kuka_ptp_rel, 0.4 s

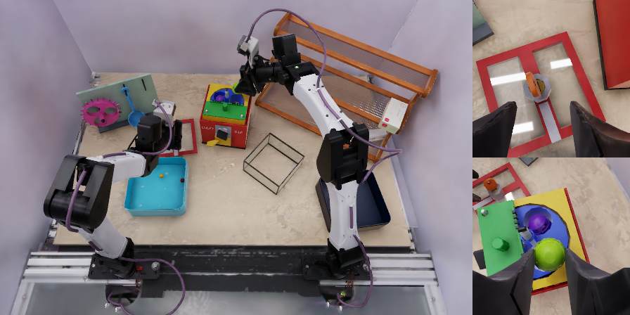R joints 19 127 122 -32 -43 -26, 515 -19 224, 33 83 -45, 93 -38 -2, 32. L joints -14 96 41 25 -2 -1, 422 207 80, 85 -17 -49, -20 -98 0, 57. Camera -155 3 963, 48 -2 -88, 0 -100 2

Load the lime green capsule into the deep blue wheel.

R: PTP_REL {A1 0.15, A2 -0.37, A3 -6.03, A4 4.53, A5 0.19, A6 0.11}
R: GRIP(0.0)
L: PTP_REL {A1 -0.03, A2 0.00, A3 0.16, A4 -0.10, A5 -0.09, A6 -0.03}
L: GRIP(57.1)
